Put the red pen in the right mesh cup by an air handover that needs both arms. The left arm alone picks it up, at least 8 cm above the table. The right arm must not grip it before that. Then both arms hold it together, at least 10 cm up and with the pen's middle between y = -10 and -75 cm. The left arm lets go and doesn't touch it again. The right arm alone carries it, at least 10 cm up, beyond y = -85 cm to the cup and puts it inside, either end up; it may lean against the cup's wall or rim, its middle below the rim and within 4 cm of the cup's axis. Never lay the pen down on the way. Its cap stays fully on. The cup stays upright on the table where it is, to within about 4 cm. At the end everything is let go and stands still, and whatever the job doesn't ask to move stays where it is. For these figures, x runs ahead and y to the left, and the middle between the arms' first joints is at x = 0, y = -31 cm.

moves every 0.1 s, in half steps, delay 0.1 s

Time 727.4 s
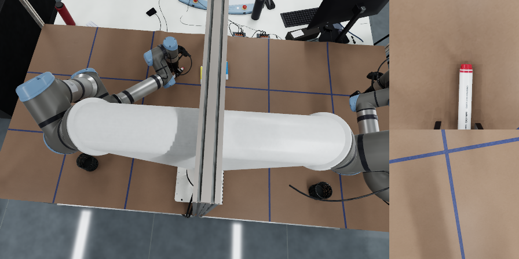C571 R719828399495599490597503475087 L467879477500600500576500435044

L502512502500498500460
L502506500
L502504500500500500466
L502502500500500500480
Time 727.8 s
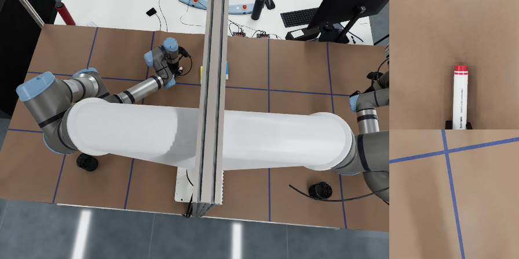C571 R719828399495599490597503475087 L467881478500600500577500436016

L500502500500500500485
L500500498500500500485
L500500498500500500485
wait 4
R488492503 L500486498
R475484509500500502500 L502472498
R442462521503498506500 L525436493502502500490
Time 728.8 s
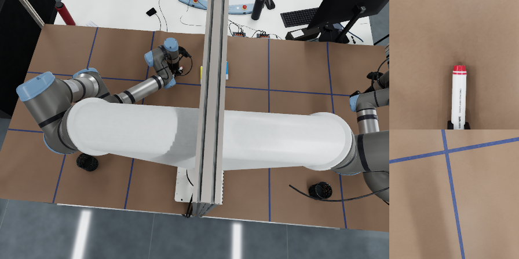C571 R719827398495599490597503475087 L468880477500600500576500436016

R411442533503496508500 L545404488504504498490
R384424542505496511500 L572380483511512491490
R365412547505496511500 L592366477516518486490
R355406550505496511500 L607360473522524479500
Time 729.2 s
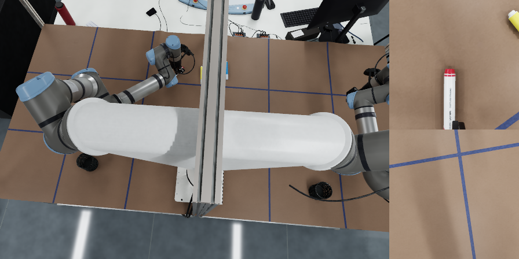C571 R708820402491599491597506476087 L474869475503600502575500433000

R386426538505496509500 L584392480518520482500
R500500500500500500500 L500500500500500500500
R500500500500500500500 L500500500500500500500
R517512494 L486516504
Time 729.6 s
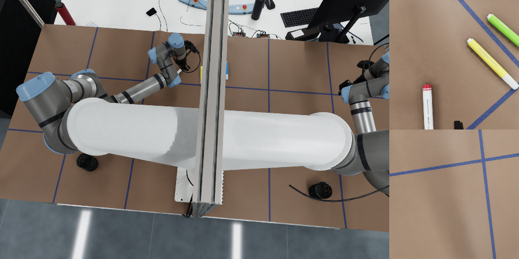C571 R699814406489599493597509477087 L481860474508599507571500429000

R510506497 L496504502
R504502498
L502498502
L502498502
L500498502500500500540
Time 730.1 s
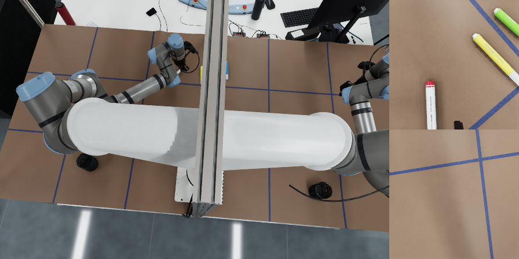C571 R700815406489599492597509477087 L480861474507600507571500430000

L498498502500500500540
L496500502500500500540
L495500505500500500540
L493502505500498500534
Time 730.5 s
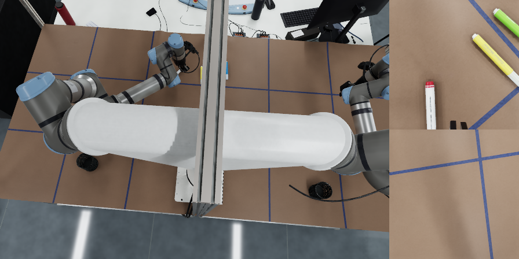C571 R700815405489599492597509477087 L480861474507600507571500430024

L491502505500498500519
L489502505500498500505
L489502505
L486504504
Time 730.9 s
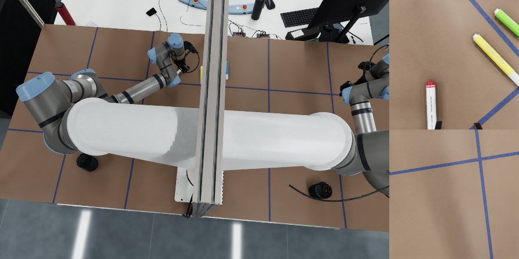C571 R700815405489599492597509477087 L480861474507600507572500430044

L486504504498498502500
L486504504
L486504504
L487504506
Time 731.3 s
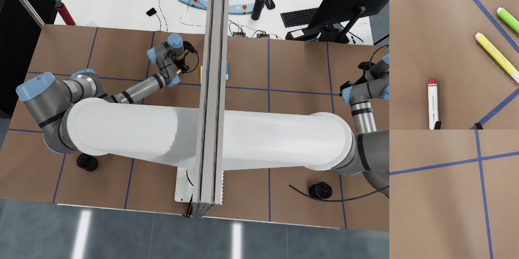C571 R700815405489599492597509477087 L479861474507600506572500431044

L489504505
L489504505
L489504505498498502500
L489504505
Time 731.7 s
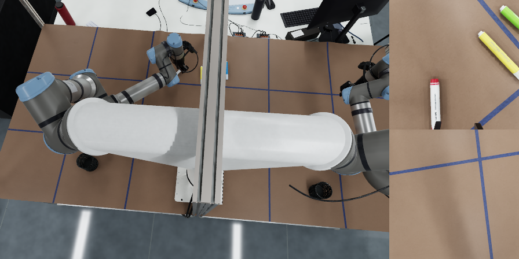C571 R700815405489599492597509477087 L478862475506600506572500431044

L488504503
L488502503
L490502503
L489502505498498502500
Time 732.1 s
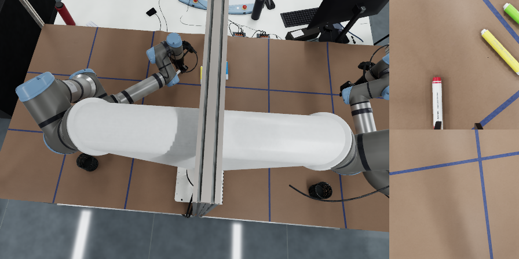C571 R700815405489599492597509477087 L477862475505600505573500431044

L489502505
L487504506
L489502505
L491502505
L491502505
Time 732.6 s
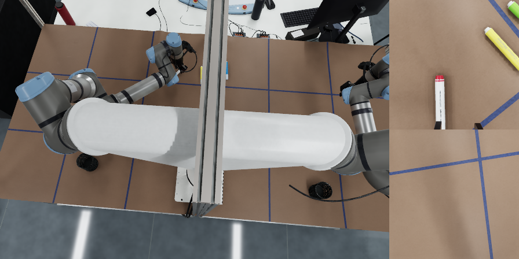C571 R700815405489599492597509477087 L476863475505600504573500432044

L490504503498498500500
L490504503
L488504503
L488504503
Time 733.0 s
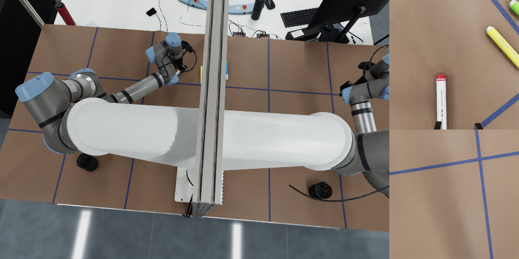C571 R700815405489599492597509477087 L475863475504600504573499432044

L489504505500498502500
L489504505
L489506505
L487506506498496502500
L486506504
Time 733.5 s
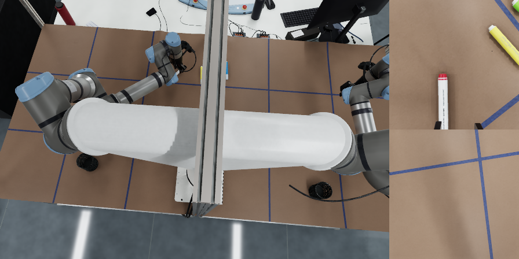C571 R700815405489599492597509477087 L474863476504600504574500433044

L488506503
L490504503
L490504503
L491504505
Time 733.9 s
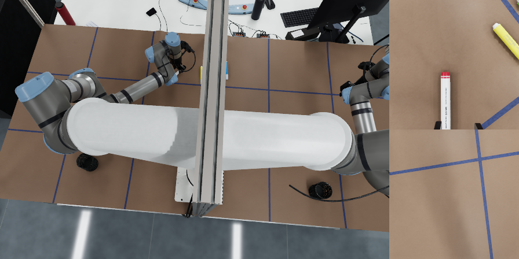C571 R700815405489599492597509477087 L473864476503600503575499433044

L491506505500498502500
L491506505
L489506505
L491506505498498502500
L490506503
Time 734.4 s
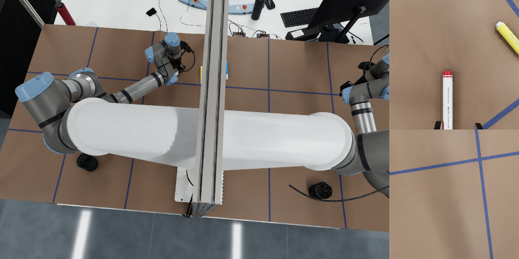C571 R700815405489599492597509477087 L472865476503600503575500434044

L490506503
L492504503
L493504505
L493504505500498502500
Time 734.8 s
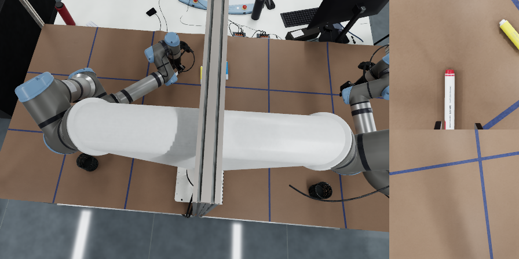C571 R700815405489599492597509477087 L471866476502600502575500434044

L493506505
L493506505
L493506505498498502500
L494506503
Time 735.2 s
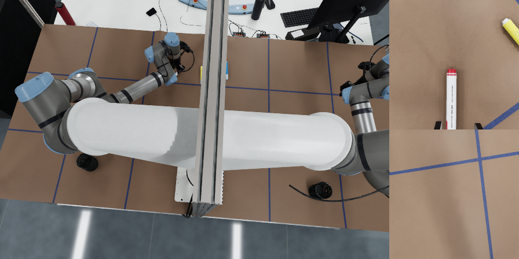C571 R700815405489599492597509477087 L471867477502600502576500435044

L494506503
L494506503
L494506503498498500500
L494506503
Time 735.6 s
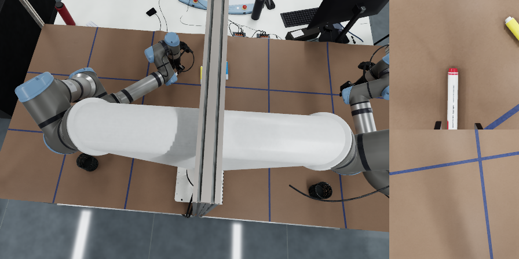C571 R700815405489599492597509477087 L470867477501600501576500435044

L495506505
L495506505
L495506505500498502500
L497506504
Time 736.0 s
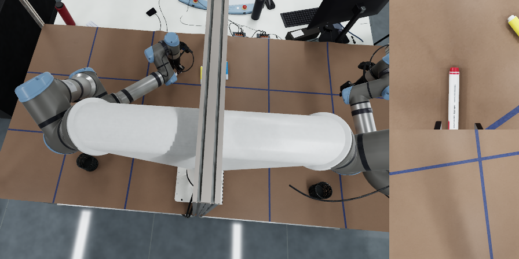C571 R700815405489599492597509477087 L470868477501600500576499436044

L496506502
L496508502500498502500
L496508500
L496510500
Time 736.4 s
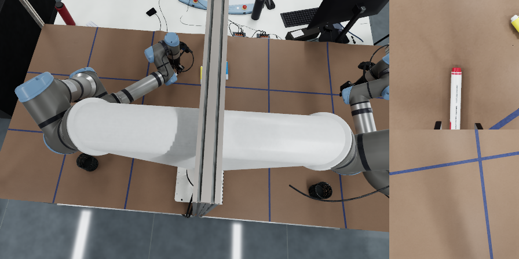C571 R700815405489599492597509477087 L469869477500600501577500436044

L498510500
L498510500
L498510500
L498510500498498500500
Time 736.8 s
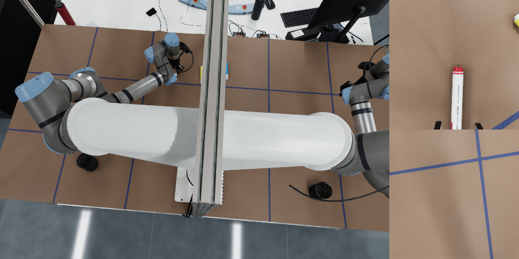C571 R700815405489599492597509477087 L469870477500600501577500436044

L498510500
L500510500
L500510498
L500510500
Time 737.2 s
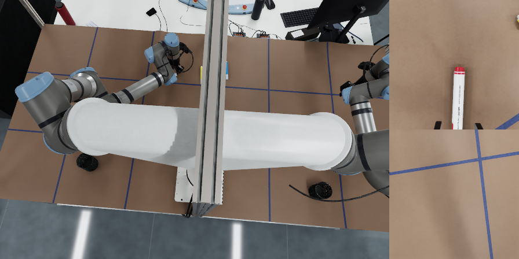C571 R700815405489599492597509477087 L469871477500600500578500437044

L500510498
L500510498
L500510498
L500510498
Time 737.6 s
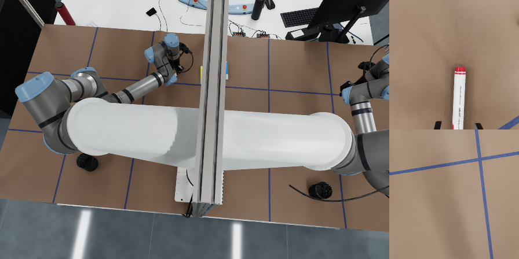C571 R700815405489599492597509477087 L469872477500600500578500437044

L500510500
L500510500
L500510500
L500510500
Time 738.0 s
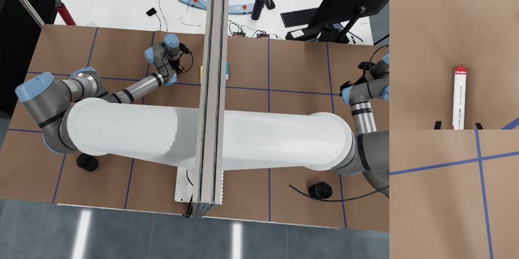C571 R700815405489599492597509477087 L468873478500600500578500437044

L500510498
L500510498
L500510498
L500510500
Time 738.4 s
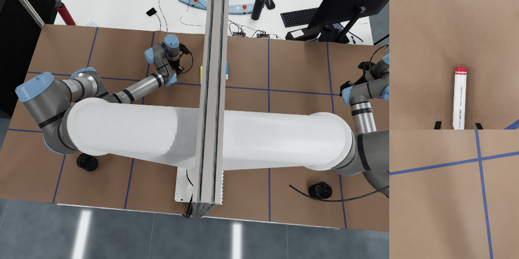C571 R700815405489599492597509477087 L468874477500600500578500437044

L500510500
L502510500
L502510500
L502510500
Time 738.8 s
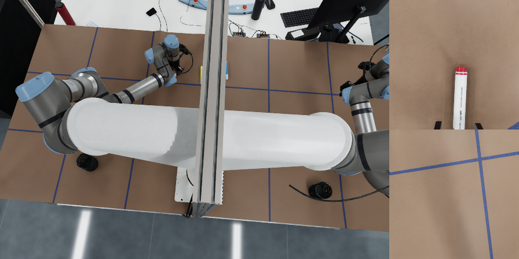C571 R700815405489599492597509477087 L468875477500600500578500437044

L500510500
L500510500
L500510498
L500510498
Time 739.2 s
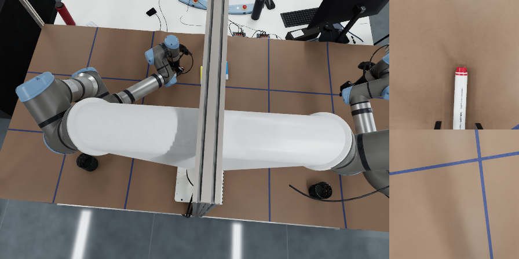C571 R700815405489599492597509477087 L468876478500600500578500437044

L500510498
L500510500
L500510500
L500510500
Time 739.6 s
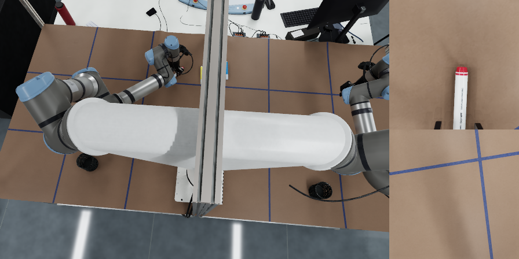C571 R700815405489599492597509477087 L468877477500600500578500437044

L500510500
L502510498
L502510498
L502510498
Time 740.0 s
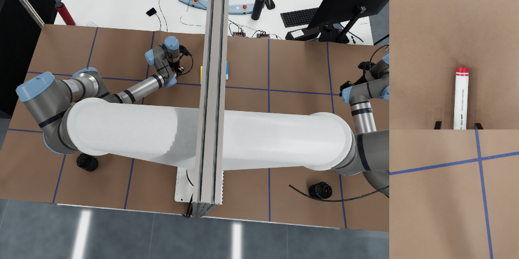C571 R700815405489599492597509477087 L468878477500600500578500437044

L500510500
L500510500
L500508500
L500508500
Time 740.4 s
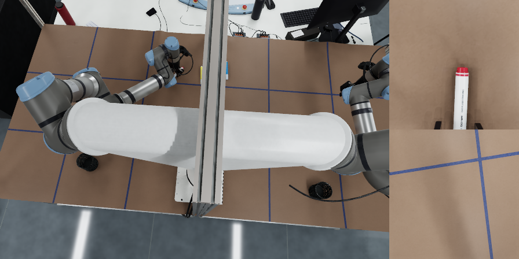C571 R700815405489599492597509477087 L468879477500600500578500437044

L500506500
L500506500
L500506498
L502506498
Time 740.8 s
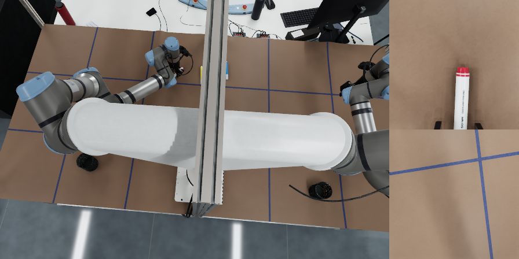C571 R700815405489599492597509477087 L468879478500600500578500437044

L502506498
L500506500
L500506500
L500506500
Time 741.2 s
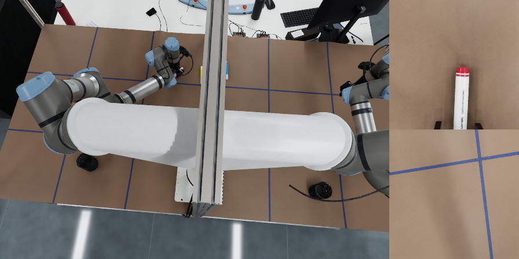C571 R700815405489599492597509477087 L468880477500600500578500437044

L500506500
L500506498
L500506498
L502506498
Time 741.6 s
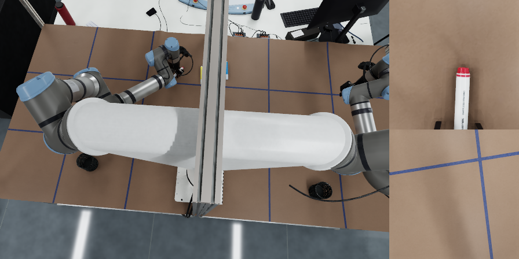C571 R700815405489599492597509477087 L468880477500600500578500437044

L500506500
L500506500
L500506500
L500506500
L502506498
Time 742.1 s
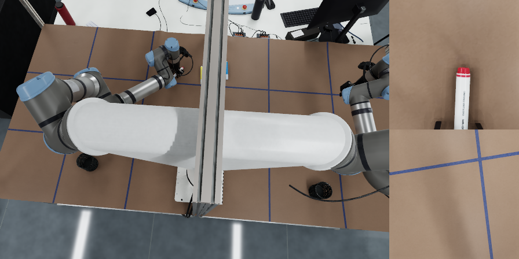C571 R700815405489599492597509477087 L468881478500600500578500437044

L502506498
L502506498
L500506500
L500506500
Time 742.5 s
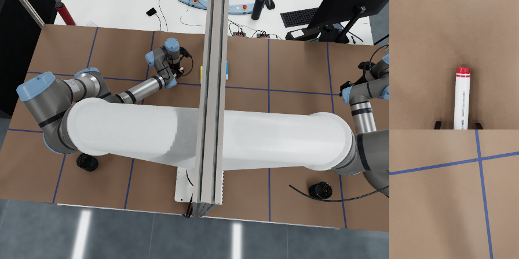C571 R700815405489599492597509477087 L468881477500600500578500437044

L500506500
L500506500
L500506500
L500500500
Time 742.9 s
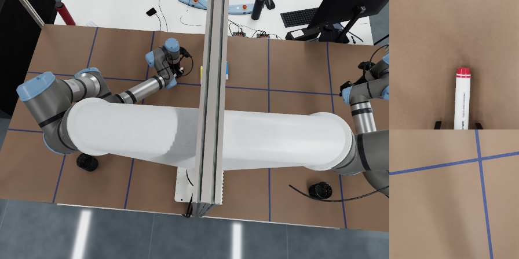C571 R700815405489599492597509477087 L469882478500600500578500437044

hold
L500498498
L498496498
L498496498
L498492498
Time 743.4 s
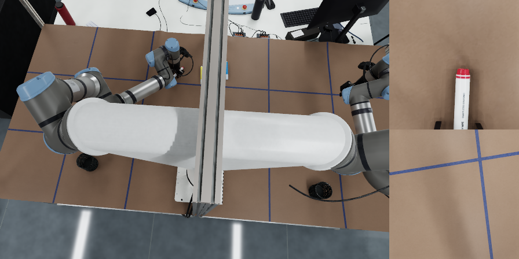C571 R700815405489599492597509477087 L469881478500600500578500437044

L498488500
L496490500500500500460
L496490500500500500460
L496494502500500500460
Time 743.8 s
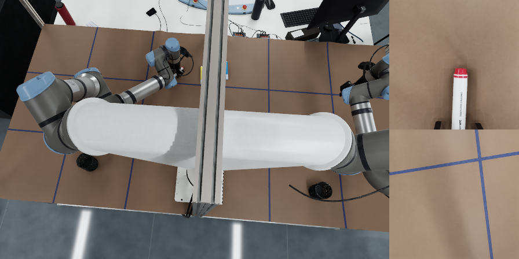C571 R700815405489599492597509477087 L469881477500600500578500437044

L496496502
L496496502500500500466
L496498502500500500481
L496498502500500500485
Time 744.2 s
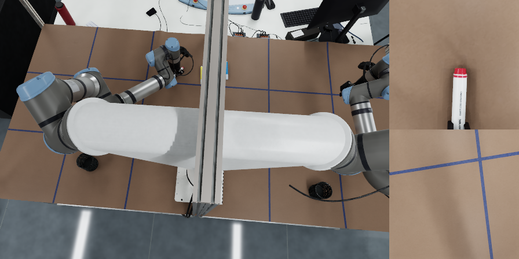C571 R700815405489599492597509477087 L469880477500600500578500437016

L496498502500500500485
L496500500500500500485
hold
hold
